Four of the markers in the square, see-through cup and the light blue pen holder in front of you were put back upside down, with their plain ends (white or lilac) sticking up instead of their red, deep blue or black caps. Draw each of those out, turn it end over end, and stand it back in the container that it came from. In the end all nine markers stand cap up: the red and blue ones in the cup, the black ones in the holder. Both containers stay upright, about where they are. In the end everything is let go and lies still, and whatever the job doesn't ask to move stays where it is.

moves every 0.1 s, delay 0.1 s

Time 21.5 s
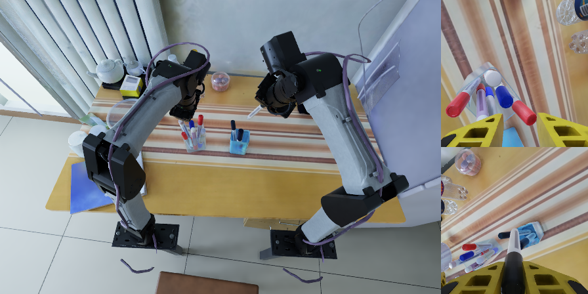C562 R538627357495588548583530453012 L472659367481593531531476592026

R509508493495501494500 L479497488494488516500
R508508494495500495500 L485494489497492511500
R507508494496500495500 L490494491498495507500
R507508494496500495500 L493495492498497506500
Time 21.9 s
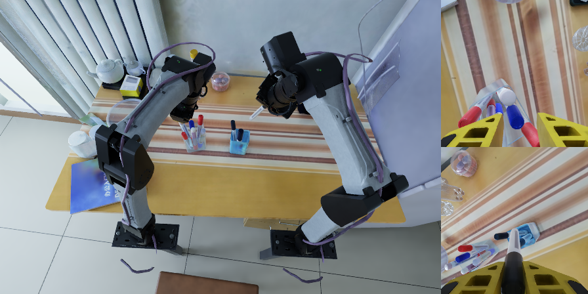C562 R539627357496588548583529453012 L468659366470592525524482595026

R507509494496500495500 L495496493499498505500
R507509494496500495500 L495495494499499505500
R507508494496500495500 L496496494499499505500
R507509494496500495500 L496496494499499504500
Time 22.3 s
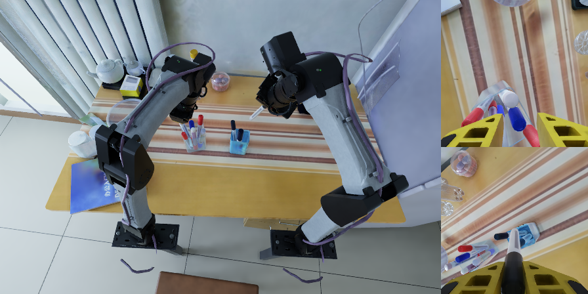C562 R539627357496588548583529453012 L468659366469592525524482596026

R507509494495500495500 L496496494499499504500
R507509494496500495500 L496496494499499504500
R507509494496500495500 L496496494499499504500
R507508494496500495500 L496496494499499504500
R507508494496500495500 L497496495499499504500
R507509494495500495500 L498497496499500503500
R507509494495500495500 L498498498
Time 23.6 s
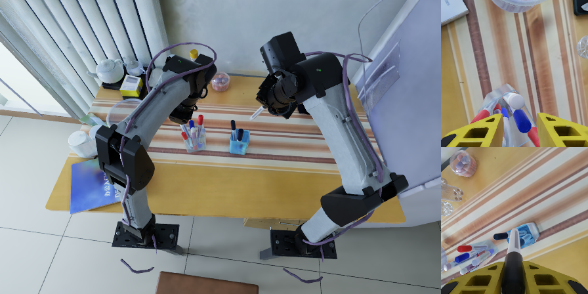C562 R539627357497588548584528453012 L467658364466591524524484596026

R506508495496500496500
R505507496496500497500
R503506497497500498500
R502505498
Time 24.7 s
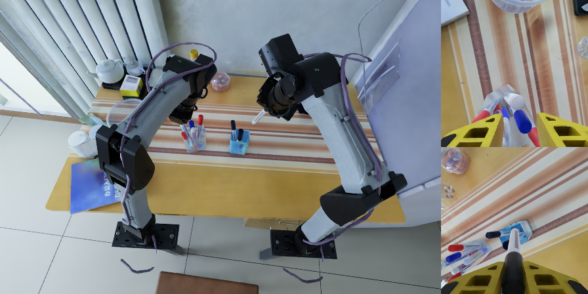C562 R539630356500591542584522451012 L467658364465591524524484596026

R482515505493502501500
R483518506493502501500
R488522507493502500500
R491525506493501500500
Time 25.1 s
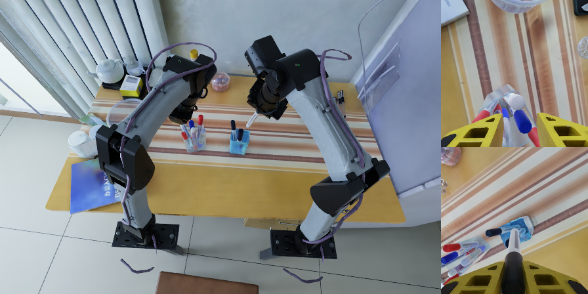C562 R534636359502593537584518450012 L467658364465591524524484596026

R493523505493501500500
R493523504492501499500
R492524504492501499500
R492524504491501499500
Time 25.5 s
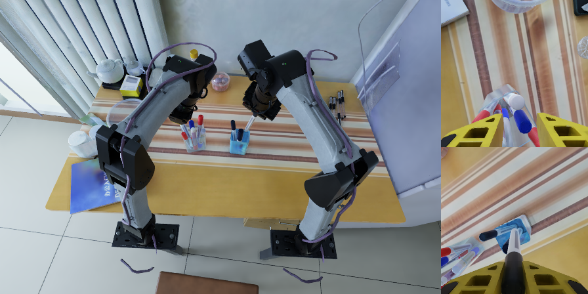C562 R533642361505595531585512449012 L467658364465591524524484596026

R491524505492501500500
R491526507493501500500
R494524508495501501500
R497522508497502502500
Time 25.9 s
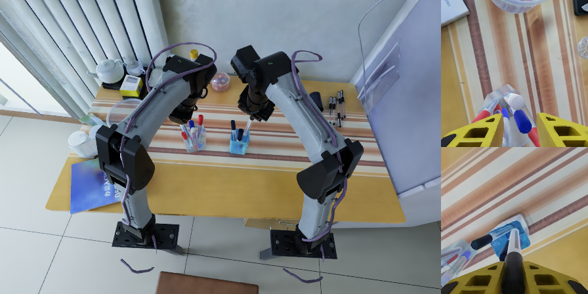C562 R531650364508596525585507448012 L467658364465591524524484596026

R499519505498502503500
R500517504500502503500
R499518503500501504500
R499518503501502504500
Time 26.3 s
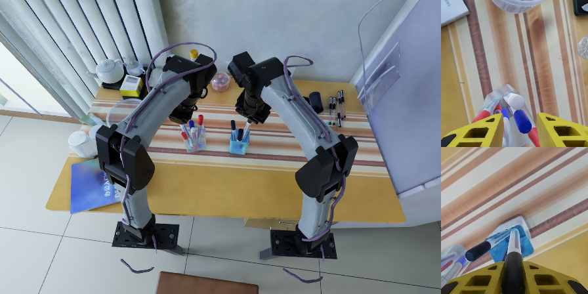C562 R531657364509597523585504448012 L467658364465591524524484596026

R498516501502501504500
R496513500503501505500
R496509499502501505500
R497507499502501504500
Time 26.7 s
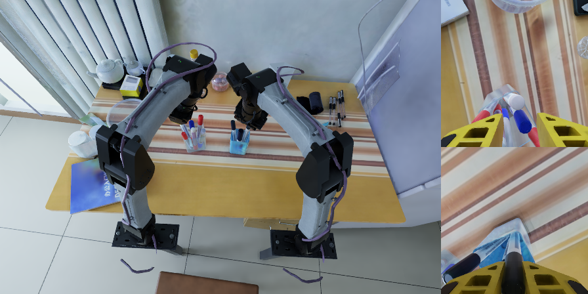C562 R531666364510597521585503448012 L467658364465591524524484596026

R498503499501501504500
R500502496500501503500
R500497496500501502500
R499496495499500501500
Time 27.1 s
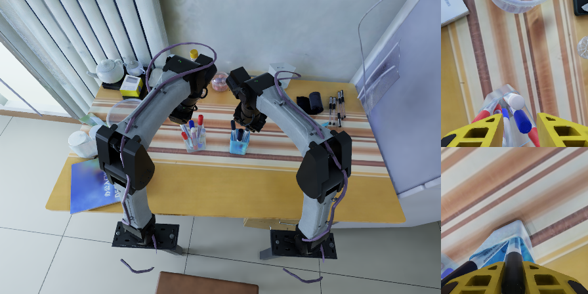C562 R531668365510597522585503448012 L467658364465591524524484596026

R500495495499500501517
R500495496500500501517
R500495497500500501511
R500495497
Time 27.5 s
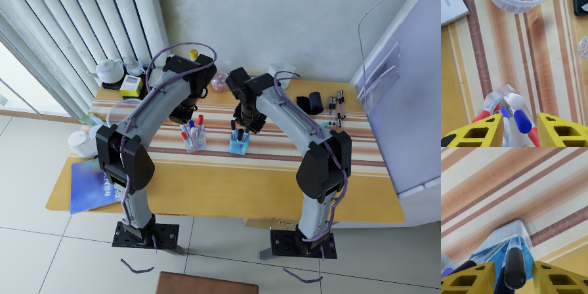C562 R530668365510597522585503448028 L467658364465591524524484596026

R500495497
R500495497
R503494496498501501500
R506493494496502501500
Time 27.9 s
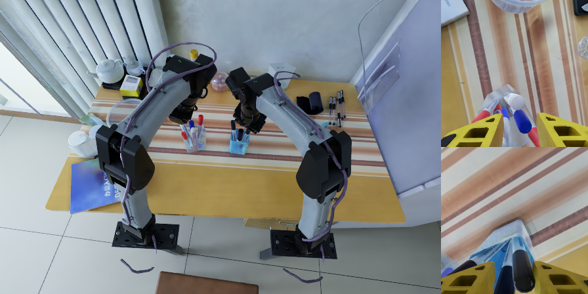C562 R530668364510597522585503448028 L467658364465591524524484596026

R507481494497502503500
R506471495497501504500
R502462498501500508500
R500456502504499512500
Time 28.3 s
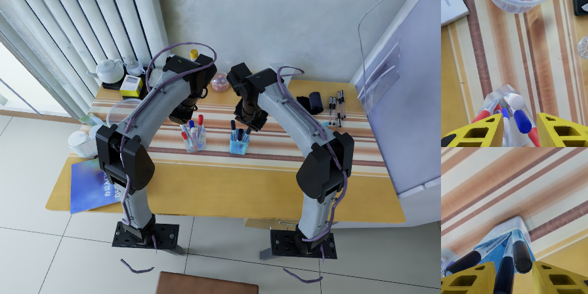C562 R530661365507597523585506448028 L467658364465591524524484596026

R497463502506496518516 L504500499
R495465503509494524516 L507500498500501499500
R493468503512492531508 L521500492501504499500
R489472504514491535500 L534500487502506498500
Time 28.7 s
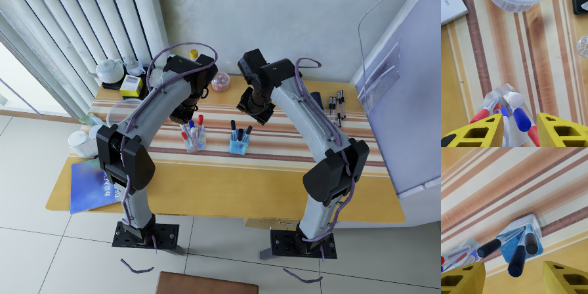C562 R532652365490595529584524451044 L469658364466591524525484595026

R486476507516490537500 L543500483502507497500
R482476510517489539500 L544500481503507497500
R481474512518489540500 L530500486502504497500
R481469512519488540500 L519500491502501498500
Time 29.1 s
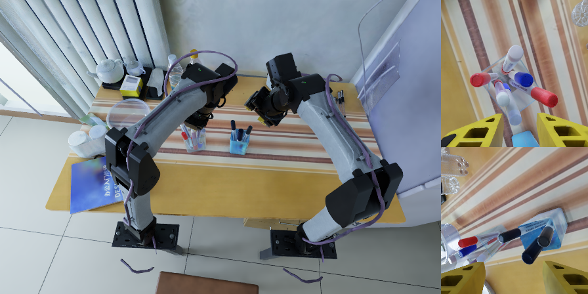C562 R532650365460583539573554459044 L483658358471591530537482591026

R481466512521488540500 L508500496
R481464510521488540500 L502500498501497498500
R482464508521488540500
R484462507521488539500
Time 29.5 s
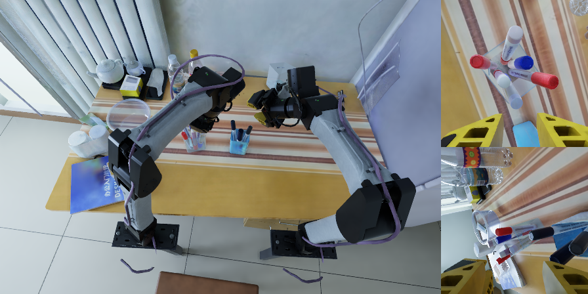C562 R530649368434559546552580472044 L485658357471591530536481591026

R487461506520489536500
R488459505520489533500
R490458502520490530500
R492459500520490528500
